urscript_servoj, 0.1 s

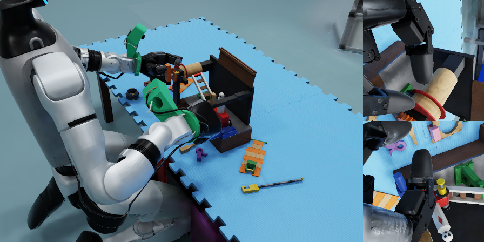R joints 0 -42 23 -19 -17 22 5, 267 -100 101, -3 56 -83, 94 30 17, 19, tips 7 72 125, 4 101 118, -42 46 51. L joints -20 31 -27 32 -51 -4 -11, 357 94 143, 8 -98 20, -100 -7 4, 19, tips -4 -76 127, -5 -101 122, -46 -48 60. Camera -94 -681 655, 41 67 -62, 85 -53 0
servoj([0.0082, -0.7377, 0.4099, -0.3386, -0.2956, 0.3758, 0.0950]) # right
rq_move(204) # right
set_thumb([0.007, 0.072, 0.125]) # right
set_index([0.004, 0.101, 0.118]) # right
set_middle([-0.042, 0.046, 0.051]) # right
servoj([-0.3553, 0.5461, -0.4641, 0.5579, -0.8924, -0.0721, -0.2002]) # left
rq_move(206) # left
set_thumb([-0.004, -0.076, 0.127]) # left
set_index([-0.005, -0.101, 0.122]) # left
set_middle([-0.046, -0.048, 0.060]) # left

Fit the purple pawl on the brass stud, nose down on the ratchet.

servoj([0.0426, -0.6985, 0.4187, -0.3448, -0.3371, 0.4898, 0.0448]) # right
rq_move(186) # right
set_thumb([0.007, 0.073, 0.124]) # right
set_index([0.004, 0.100, 0.117]) # right
rq_move(189) # left
